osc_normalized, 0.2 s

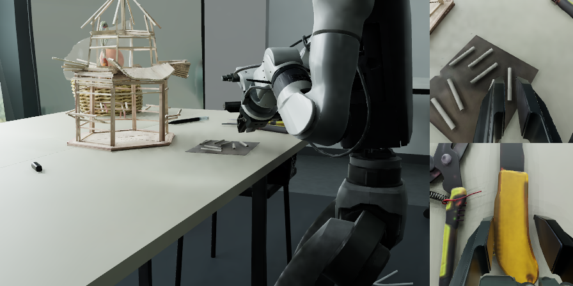R 246 -371 15, 48 13 -87, 27 -96 0, 40. L 212 -35 39, 50 -65 -57, -79 -61 0, 11. Camera -128 922 199, 38 -91 -18, -92 -39 0

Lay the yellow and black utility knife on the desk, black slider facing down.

[0.001, -0.001, 0.002, 0.000, 0.000, 0.000, 1.00, 0.000, 0.000, 0.000, 0.000, 0.000, 0.000, 0.73]
